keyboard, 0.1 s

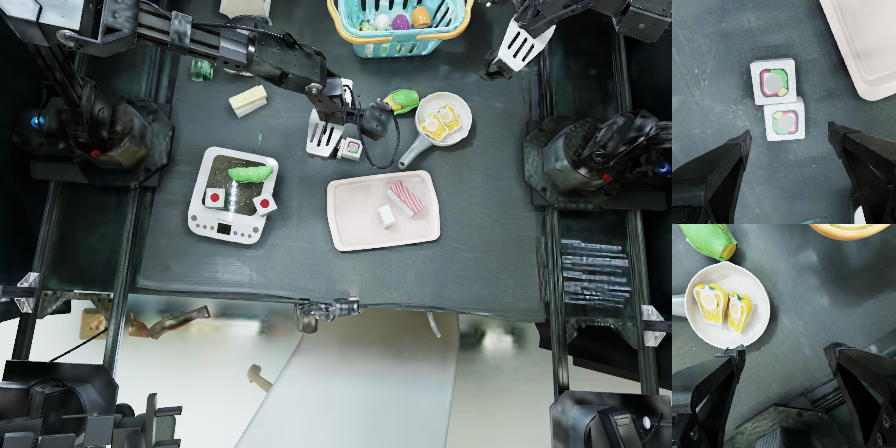R 291 640 431, -21 97 15, 59 0 81, 60. L 0 743 323, 17 98 -6, -29 -1 -96, 60. Camera 794, 0 98 20, 100 0 0

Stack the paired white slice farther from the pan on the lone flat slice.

L> f1
